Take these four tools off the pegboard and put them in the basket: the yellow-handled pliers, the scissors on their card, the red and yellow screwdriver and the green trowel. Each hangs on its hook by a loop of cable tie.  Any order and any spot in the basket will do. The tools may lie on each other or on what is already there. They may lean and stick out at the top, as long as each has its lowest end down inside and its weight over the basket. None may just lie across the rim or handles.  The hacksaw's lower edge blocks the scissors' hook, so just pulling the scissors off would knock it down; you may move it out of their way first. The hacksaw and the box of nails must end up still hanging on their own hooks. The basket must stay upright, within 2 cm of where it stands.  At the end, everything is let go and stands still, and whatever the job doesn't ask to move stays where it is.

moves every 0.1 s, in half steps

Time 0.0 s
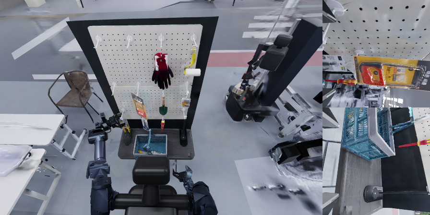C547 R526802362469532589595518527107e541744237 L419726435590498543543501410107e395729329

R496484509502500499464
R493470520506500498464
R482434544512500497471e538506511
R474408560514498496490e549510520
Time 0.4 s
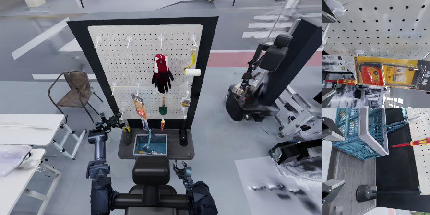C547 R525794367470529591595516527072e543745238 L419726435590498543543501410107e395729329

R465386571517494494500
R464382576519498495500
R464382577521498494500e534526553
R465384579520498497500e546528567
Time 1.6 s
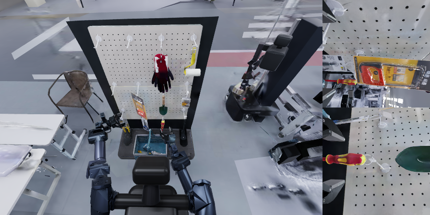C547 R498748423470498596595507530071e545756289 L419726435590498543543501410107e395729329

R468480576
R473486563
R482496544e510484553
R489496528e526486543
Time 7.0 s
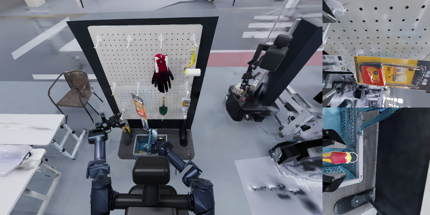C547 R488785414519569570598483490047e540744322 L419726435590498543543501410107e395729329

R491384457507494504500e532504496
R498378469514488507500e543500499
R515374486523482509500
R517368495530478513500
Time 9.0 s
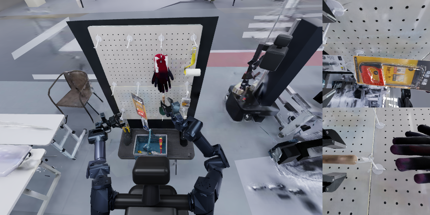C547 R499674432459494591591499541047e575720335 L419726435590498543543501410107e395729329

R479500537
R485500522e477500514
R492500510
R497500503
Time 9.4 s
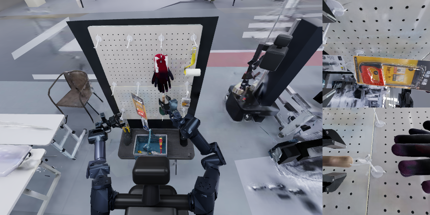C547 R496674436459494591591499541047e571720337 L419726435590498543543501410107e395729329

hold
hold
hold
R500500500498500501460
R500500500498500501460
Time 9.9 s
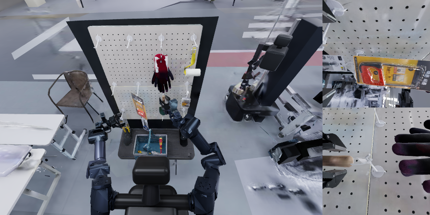C547 R496674436459495591591499541029e570720337 L419726435590498543543501410107e395729329

R500498500501500502465
R500498500500500500480
R500498500500500500480
R500498500500500500480
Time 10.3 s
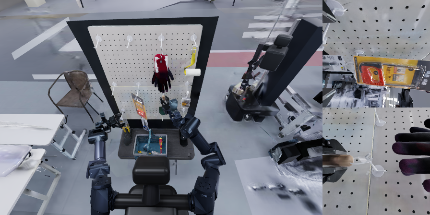C547 R497674437459495591591499541021e570720338 L419726435590498543543501410107e395729329

hold
hold
R499494498
R499490498
R502482493
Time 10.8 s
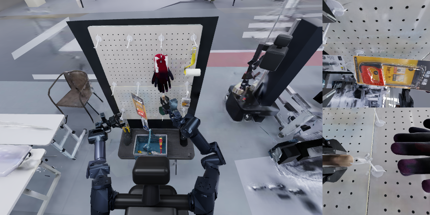C547 R497674436459496591591499541021e570719338 L419726435590498543543501410107e395729329

R503478489
R504478476
R504484468
R503492456
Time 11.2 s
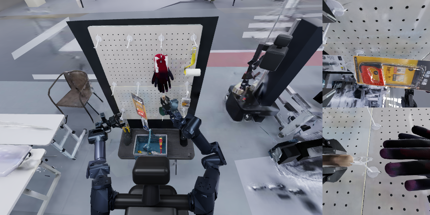C547 R497670431459495591591499541021e571719338 L419726435590498543543501410107e395729329

R501498448
R493530442488502495490
R487560441477504491490
R476590446468506488490
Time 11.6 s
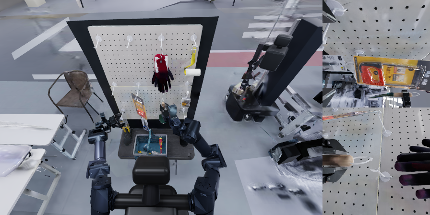C547 R496680420462508592592500538021e571723335 L419726435590498543543501410107e395729329

R473610451463506487490
R472622470469506493490
R473630491477508500490e468560463
R474642503480508503490e475564451
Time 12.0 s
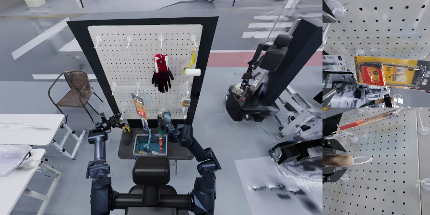C547 R491703416468527591595504532021e564731331 L419726435590498543543501410107e395729329

R472644505483506505490
R475646507483508505490
R474646505483508505490
R472644505483508505490
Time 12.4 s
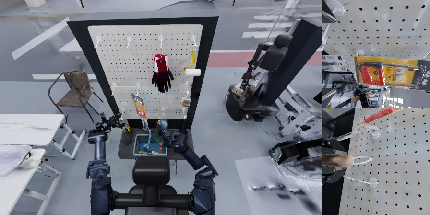C547 R487730419473535590596510525021e561740322 L419726435590498543543501410107e395729329

R475644507483508505490
R473644507483506505490
R477644506485508504490
R477640506485508504490
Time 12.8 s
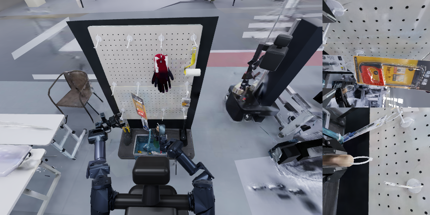C547 R483754421477542588597515519021e556745316 L419726435590498543543501410107e395729329

R474638505483506505490
R481616507485506504490
R485598506486504504490
R487578507488500503490e487494514
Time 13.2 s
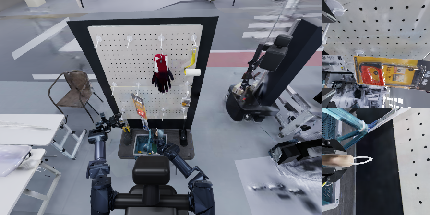C547 R479780423478551583597521513021e548748314 L419726435590498543543501410107e395729329

R490570509490500501490e493490520
R494548510494500500490
R493534504
R492514502
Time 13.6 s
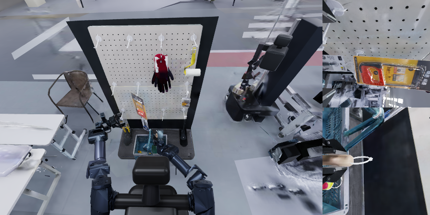C547 R478789424478554581597522511021e547747317 L419726435590498543543501410107e395729329

R496504501e504496507
Re506496507
hold
hold
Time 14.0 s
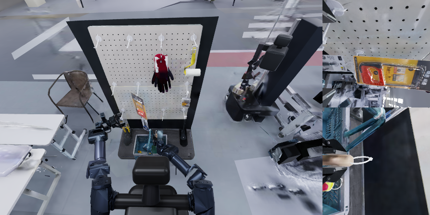C547 R478789424478554581597522512021e547746318 L419726435590498543543501410107e395730328

hold
R500500500498500501520 L490500492499496502500
R502498499498500501520 L481500484499492502500
R503494497500500500518 L456502464496484507500
R503492495500500500505 L439508450492478510500
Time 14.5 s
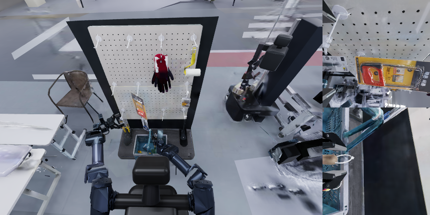C547 R478788424478555581597522512039e549746318 L413726431586501550550500414107e392733321

R510470477e537494501 L441512449491472513500
R519448462e554496494 L456516458487466512500
R526414448504496499500 L483520473483460513500
R523396436504494501500 L501522487483456513500
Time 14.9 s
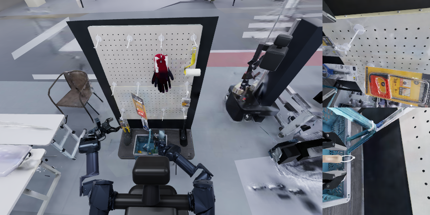C547 R482776416478555580597521512039e558745316 L405728425569515571572497431107e389740307

R521378453513488501500 L517522494483456513500
R511370472519482501500 L519520495480456511500
R504362491525476500500 L520516497482456511500
R499358502529472499500 L525514500485456512500
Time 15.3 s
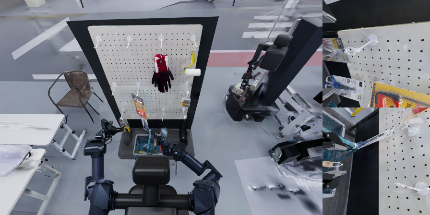C547 R483751410466544583594519529039e569740317 L407733425539532587592497460107e396745304

R498354507531470498500e536464526 L524516506482456511500
R498354507531472500500e532464527 L524510512484456508500
R500354506531472500500 L517510535485458506500
R500356506531472498500 L514518552486458502500
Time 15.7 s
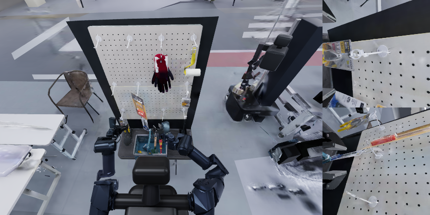C547 R482723411448527581585510551039e576732323 L407739429505545589600501494107e409747312

R498354509529472501500 L510520562490470501500
R494356508529470501500 L512522561493482498500e527478547
R481362515528472503500 L503516545498492499500e497484528
R469366523527474508500e477462547 L499510527
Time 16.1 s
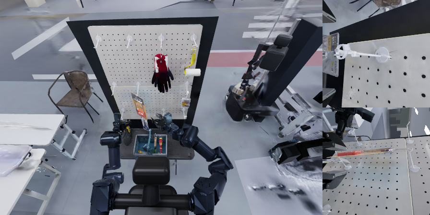C547 R479695413431511572572500569039e579721331 L409743439495549587600500505107e416744320

R454372529523474510500e460468552 L497502511
R450376531521474511500
R449398534517480510500
R447426534512484507500 Le475496498
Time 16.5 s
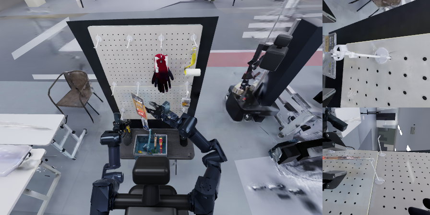C547 R469673419420496559560495580039e571714340 L409743440496549587600499505107e415744321

R445464533505490503500 Le470494497
R451486533 L492502500
R462498522 L498504501
R475500515
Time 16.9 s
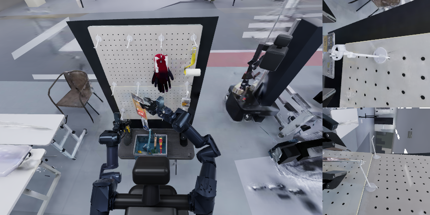C547 R460669424418495557558494582039e563711346 L408743440495549587600500505107e412743321

R488500509
R494502502 Le487498499
Le485498500
L496502499
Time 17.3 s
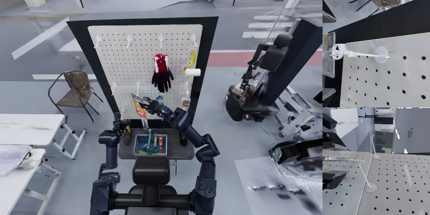C547 R459669425418495557558494582039e562710346 L409743440495549587600500505107e410743320

hold
hold
hold
R498500501500500500461 L500500500500500500460
R498500501500500500461 L500498500500500500460
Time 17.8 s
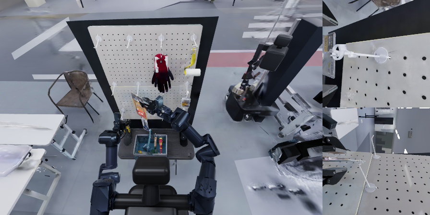C547 R459669425418495557557494582018e562710346 L408743440495549587600500505089e410743320

R500500500500500500473 L500498500500500500460
R500500500500500500493 L500498500500500500460
L500500500500500500460
L500500500500500500460
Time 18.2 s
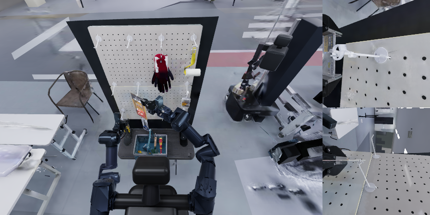C547 R459669425418495557558494581002e562710346 L408743440495549587600500505069e410743320

L500496500500500500460
L500492500
L499486496
L499478496
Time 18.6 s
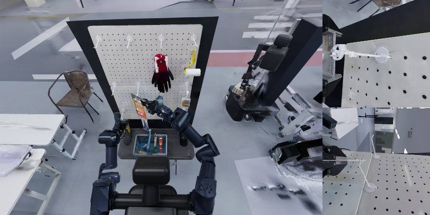C547 R459669425418495557558494581002e562710346 L409743439496550586600500505069e410743320

L497474490e480492501
L496474485e476496496
L490480476
L494484469
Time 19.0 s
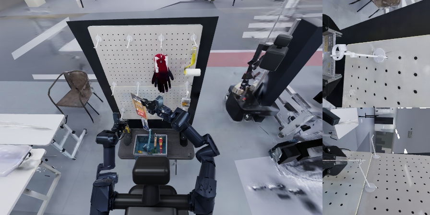C547 R459669425418495557558494581002e562710346 L408739435496550587600500505069e407742319

L498486461
L499490457
L499496465e481508476
L497498474e474502480
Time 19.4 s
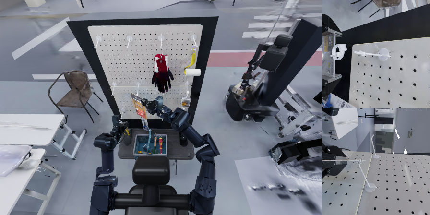C547 R459669425418495557558494581002e562710346 L409738428496550587600500505069e406745315

L490498486
L493496496
L498494501
L499494502
L498494501
L498494501
L498494501
L498494501
L498494501
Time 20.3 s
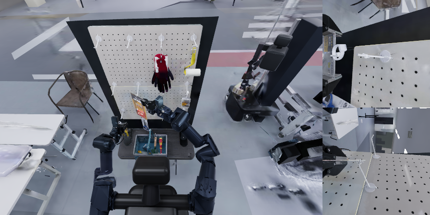C547 R459669425418495557558494581002e562710346 L408738427496549587600500505069e405745314

L499496502
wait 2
L518496491
L536496480504502501490
R500498500 L576494460510508499490e517524461
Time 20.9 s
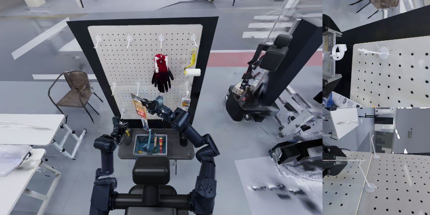C547 R459669425418495557558494582002e562710346 L413736424496547588600500505069e407746311

R500496500 L603498442510510499490e519530445
R502494501501500498499 L616510431512510499490
R502494501 L615516427516508500490
R503494503505500497499 L601544420518506499490
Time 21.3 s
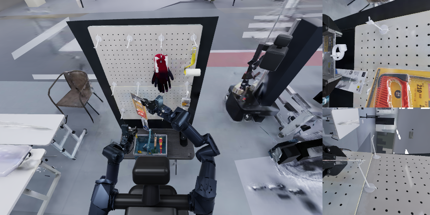C547 R459669425418496557557493582002e562709347 L433735412499534594600500501069e409752296

R503496503507502496499 L590566419522506498490e455506359
R503496505509502496499 L556608421516510500490e432486357
R503496505509502496499 L529638428509514504490
R503498505509502496499 L504652435507514504490
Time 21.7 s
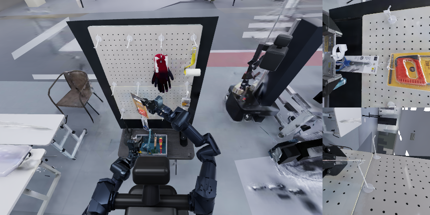C547 R459669426418496557557487581002e563708347 L443751400506518598600498494069e400751272

R503498505507502496499 L500650438507514502490
R505498505507500496499 L497638447507510502490
R505498505507500496499 L497622457508508500490
R503498505508502498499 L499596473508506500490
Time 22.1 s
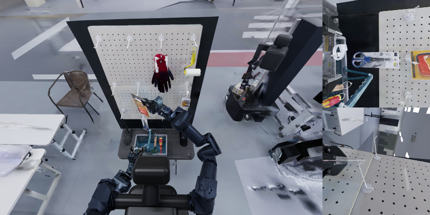C547 R460669426418496557556482581002e564708347 L442774391513509599599499487069e399748262

R503498503506502498499 L502580483508502500490
R503498503 L504550493508500498490e529514509
R503498503 L506536498
R503498503 L504514501
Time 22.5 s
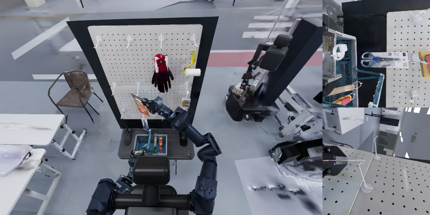C547 R460669426418496557556480580002e564708346 L441784390512505599599499488069e403750263

R503498503 L504506499
R503498503 L506500498
R502498501 L506500498
R502498501 L506500498
L504500499
L504500499
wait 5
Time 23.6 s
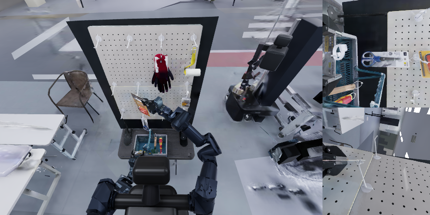C547 R460669426418495557556480580002e564708346 L442784390513505599599499487069e404750263

hold
hold
L500500500502500499532
L500498500502500499532
L501494496500500500528
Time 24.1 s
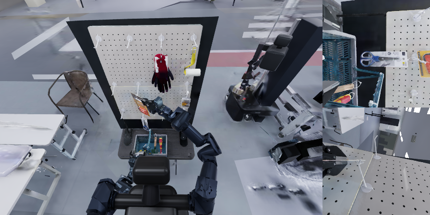C547 R460669426418495557557480580002e564708346 L442783390513504599599499487094e403750263

L500490492498500501510
L497466474
L494444460
L496418460
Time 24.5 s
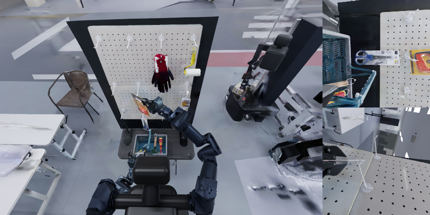C547 R460669426418495557557480580002e564708346 L443774385513504599599499487100e400747258

L497406464496498501500
L501394498492498502500
L506394530490498503500
L508394564494500502500
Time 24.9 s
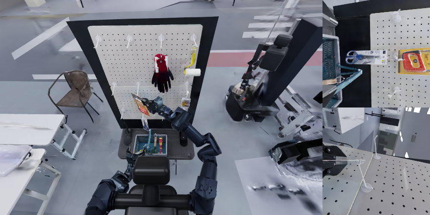C547 R460669426418495557557480580002e564708346 L444756386512512599599499488100e395745258

L509404582496504501500
L509428605500514500500
L511448621504524499500
L505474631502528501500
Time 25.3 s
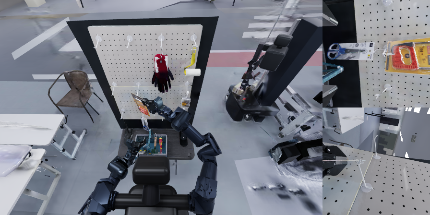C547 R460669426418495557557480580002e564708346 L448746406526514596597498474100e395748278

L504480635504530501500
L502484636504530501500
L506486633502532501500
L510486617502524501500
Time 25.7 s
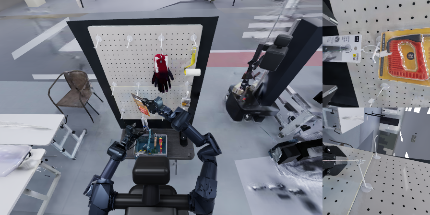C547 R460669426418495557557480580002e564708346 L450745431547513587588499453100e395745302

L513486606502516499500e532474601
L524494578500510500500
L526496561
L522498538
